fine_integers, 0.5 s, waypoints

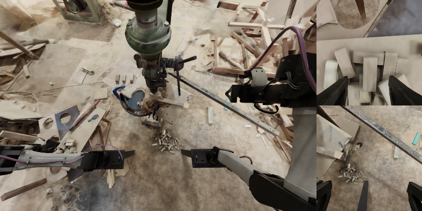R 271 -353 300, 45 1 -89, -1 -100 -1, 90. L 68 763 -142, 14 29 -95, 90 -45 0, 48. Camera 64 3 720, 35 -1 -94, -1 -100 1
27131,-35254,29961,-30456,166,-7296,8960,6767,76287,-14190,-24988,-15484,-4143,4827

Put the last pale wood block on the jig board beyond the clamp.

27129,-35243,29967,-30453,162,-7298,8960,7427,76880,-19336,-25266,-15047,-4270,4946
